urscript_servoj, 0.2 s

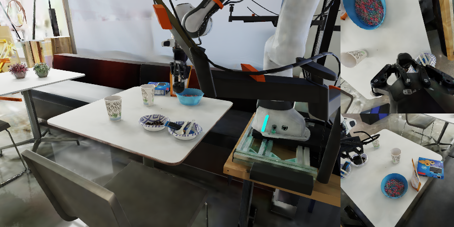R joints 17 -12 -13 -151 -4 141 -56, 424 33 186, 3 1 -100, -88 47 -2, 49. Camera -62 979 464, 46 -81 -38, -87 -49 0
servoj([0.2944, -0.2159, -0.2271, -2.6372, -0.0622, 2.4688, -0.9725])
rq_move(114)

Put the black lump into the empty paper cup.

servoj([0.3097, -0.0941, -0.1985, -2.4950, -0.0243, 2.4168, -0.8487])
rq_move(229)
